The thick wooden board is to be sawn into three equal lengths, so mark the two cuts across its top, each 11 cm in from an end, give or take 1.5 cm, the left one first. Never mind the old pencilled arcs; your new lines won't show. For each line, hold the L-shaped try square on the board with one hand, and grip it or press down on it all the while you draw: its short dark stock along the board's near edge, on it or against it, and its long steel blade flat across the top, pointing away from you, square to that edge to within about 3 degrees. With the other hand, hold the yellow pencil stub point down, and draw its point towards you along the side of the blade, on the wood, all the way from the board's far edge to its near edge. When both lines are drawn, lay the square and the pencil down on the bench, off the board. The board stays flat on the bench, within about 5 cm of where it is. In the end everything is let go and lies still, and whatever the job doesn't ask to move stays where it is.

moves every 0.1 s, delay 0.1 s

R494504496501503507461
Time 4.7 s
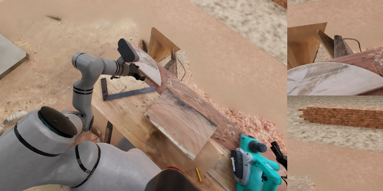C575 R633622234535556575590500457064e568612159 L500651323549581531553501415065e446614257

R488508493503507513461
R485510492503508515474
R485511491503508516493e494501493
R486511491502508516500e495500490
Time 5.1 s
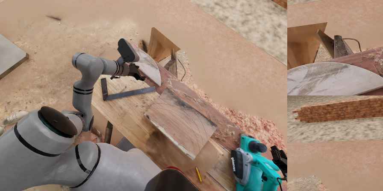C575 R627625231531559574582522447026e566612159 L500651323549581531553501415065e446614257

R486511490501508515500
R485510491502508515500
R485510491502509515500
R485511491501509515500
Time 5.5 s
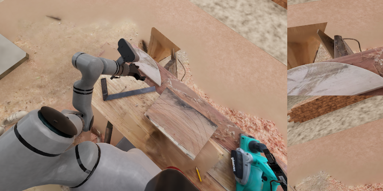C575 R622629228527564572568541439026e564613156 L500651323549581531553501415065e446614257

R486511491501509515500e494500489
R486511490501510515500e493499486
R487510489501510514500
R486510491501509514500
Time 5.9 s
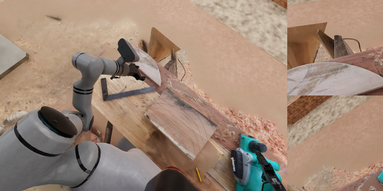C575 R616633224523568570547555431026e562613154 L500651323549581531553501415065e446614257

R485511491501509515500
R485510491500510515500e493500491
R485510491500510515500e493499488
R486510490500510513500
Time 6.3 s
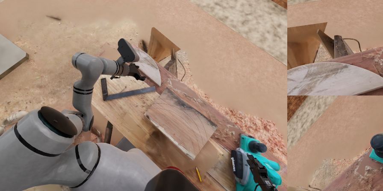C575 R610637221517571568523564427026e559614153 L500651323549581531553501415065e446614257

R486511490500510514500
R485511491499511514500
R485510491499511514500e493499489
R485510491499511514500e493498486
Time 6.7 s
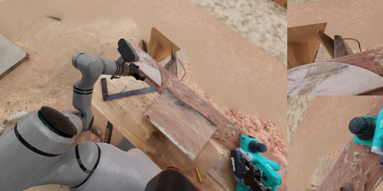C575 R603642218512575565497566425026e556614152 L500651323549581531553501415065e446614257

R487510489499511513500
R486510490499511513500
R485511491499511514500
R486511491498511514500e494497488
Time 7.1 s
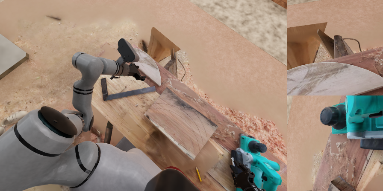C575 R598645214508577563472562427026e553614148 L500651323549581531553501415065e446614257

R486511490498512514500e494496484
R487510488497511512500
R486510490497511512500
R485510491498512513500
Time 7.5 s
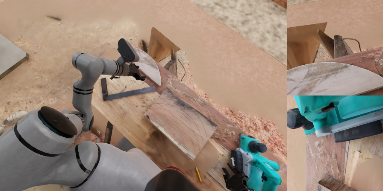C575 R592650210503580559448552432026e550613145 L500651323549581531553501415065e446614257

R485510491497512513500e492496487
R485511491497512513500e494494483
R487510489497512512500
R487510489496513512500
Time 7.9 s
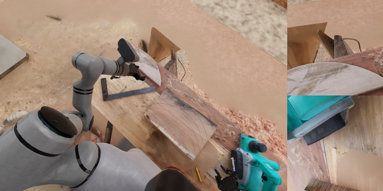C575 R586654207498583556427537443026e547612142 L500651323549581531553501415065e446614257

R485510491496512512500
R485510491496512512500e493495488
R484511491496512512500e494493484
R493507492497507506500
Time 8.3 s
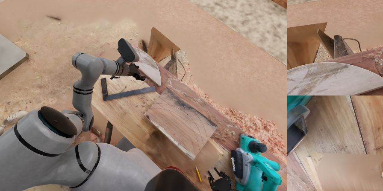C575 R580658203493585553413520456026e544612141 L500651323549581531553501415065e446614257

R494505494498506506500
R492506493497508507500
R490507493497508507500e496495489
R494504496498505504500e500493486
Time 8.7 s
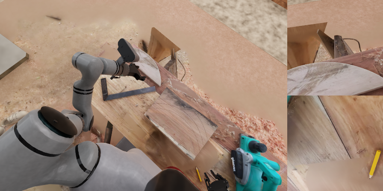C575 R576660202490586551407510465026e542611139 L500651323549581531553501415065e446614257

R498503495498503503500
R496503496498504504500
R494504497498505504500
R494504497498505504500e498495491
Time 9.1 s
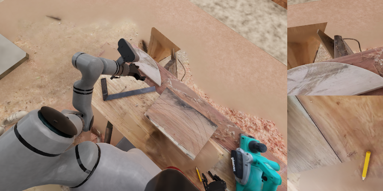C575 R575661200489586549405505470026e542609136 L500651323549581531553501415065e446614257

R494504496498505505500e500493488
R497503495499503503500
R498502497
hold
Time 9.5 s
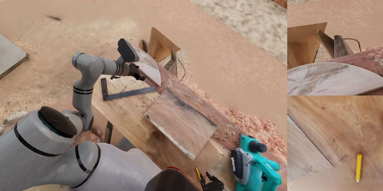C575 R574662199487587548403500475026e541608134 L500651323549581531553501415065e446614257

hold
hold
R502509495
R504516492
R504517491499500500500
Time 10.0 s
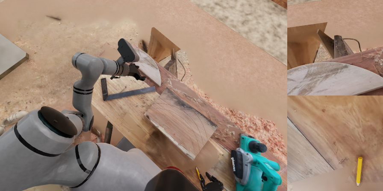C575 R574666197487586549403500474026e541607133 L500651323549581531553501415065e446614257

R502510495
R501509497e501495492
R501510498e501495492
R502509496
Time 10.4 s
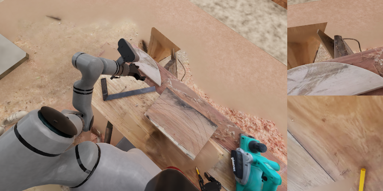C575 R575670196487587548403500474026e540607132 L500651323549581531553501415065e446614257

R501508497
R501508498
R500508498
R500507499e502497495
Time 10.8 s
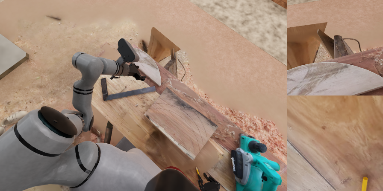C575 R575673195487587548403500474026e540606131 L500651323549581531553501415065e446614257

R501506499e503496494
R502503498
hold
hold
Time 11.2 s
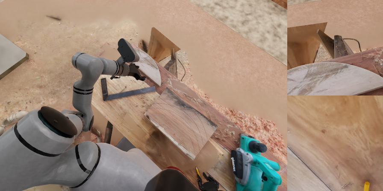C575 R575674195487587548403500474026e540605130 L500651323549581531553501415065e446614257

hold
R500501497
R501502495
R502502494
R502501495
